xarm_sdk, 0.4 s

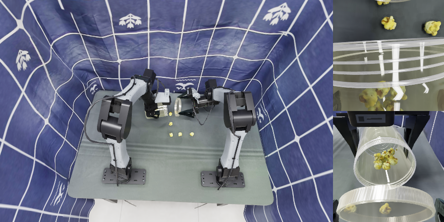R 351 -30 97, -6 96 -27, 100 7 3, 94. L 335 98 79, 5 -29 -96, -99 -14 0, 94. Camera -189 41 947, 51 0 -86, 3 -100 1
right.set_servo_cartesian([350.6, -29.9, 97.1, 174.5, -74.5, 99.1])
right.set_gripper_position(815)
left.set_servo_cartesian([334.7, 98.5, 79.2, -179.7, -17.2, -81.9])
left.set_gripper_position(813)

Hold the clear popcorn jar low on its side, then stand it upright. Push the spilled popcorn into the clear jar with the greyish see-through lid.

right.set_servo_cartesian([347.1, -28.0, 96.3, 181.1, -76.2, 92.8])
right.set_gripper_position(726)
left.set_servo_cartesian([334.1, 98.0, 72.6, -180.1, -15.6, -81.4])
left.set_gripper_position(718)
